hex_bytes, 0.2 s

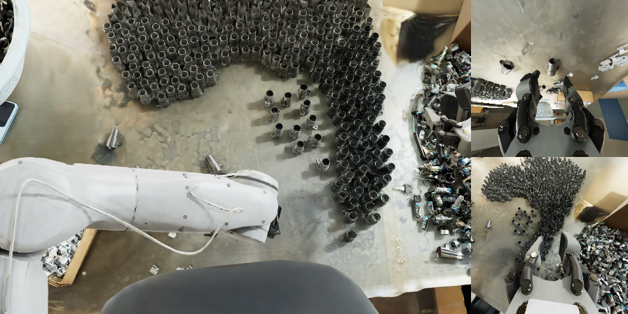R 363 690 315, -40 50 77, 89 0 45, 32. L -57 871 156, -31 94 13, -27 4 -96, 40. Camera 935, 0 95 31, 100 0 0

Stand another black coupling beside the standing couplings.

800800800800800800BD67F180C81E7D474787DAA9
